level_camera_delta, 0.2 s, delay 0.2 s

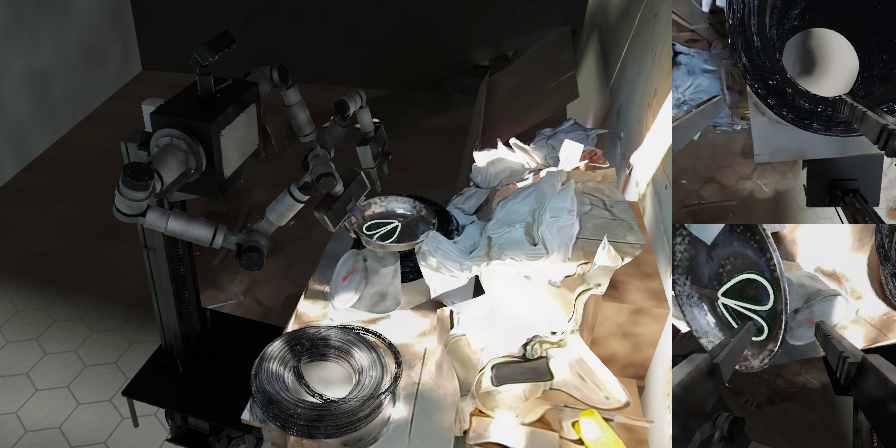R 61 1050 1525, 33 88 34, -62 48 -62, 50. L 159 1153 1938, 29 95 -10, -34 1 -94, 92. Camera 1389, 0 56 83, 100 0 0

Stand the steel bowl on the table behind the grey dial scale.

R505510503500500500485 L500500500500500500500
